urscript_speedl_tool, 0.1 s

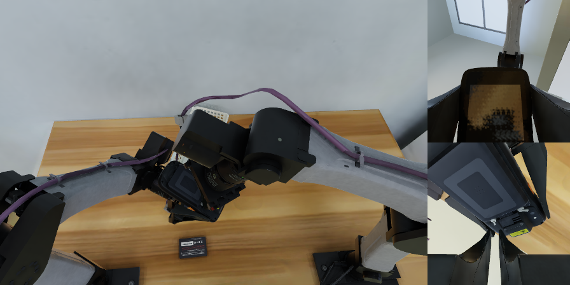R 6 501 170, -37 91 15, 80 24 55, 8. L 17 546 182, 90 12 -42, 42 2 91, 75. Camera 742, 3 85 53, 100 -4 0

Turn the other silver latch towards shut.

speedl(in_tool([0.000, 0.000, 0.000, 0.00, 0.00, 0.00]), a=5) # right
rq_move(232) # right
speedl(in_tool([0.000, 0.000, 0.000, 0.00, 0.00, 0.00]), a=5) # left
rq_move(156) # left
